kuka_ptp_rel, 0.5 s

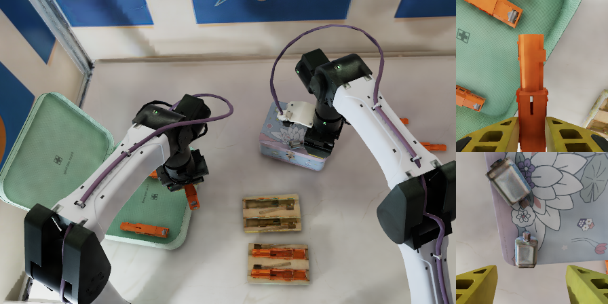R joints 25 134 133 -87 3 -44, 418 -121 116, 4 -3 -100, 94 -35 4, 49. L joints -22 102 87 -75 -2 -42, 304 185 121, -1 4 -100, 36 -93 -4, 18. Camera 11 7 856, 45 11 -89, 5 -99 -10

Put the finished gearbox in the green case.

R: PTP_REL {A1 0.07, A2 0.26, A3 0.22, A4 -0.15, A5 0.26, A6 0.19}
R: GRIP(48.7)
L: PTP_REL {A1 10.57, A2 0.91, A3 -3.60, A4 4.76, A5 -5.10, A6 -29.96}
L: GRIP(3.9)
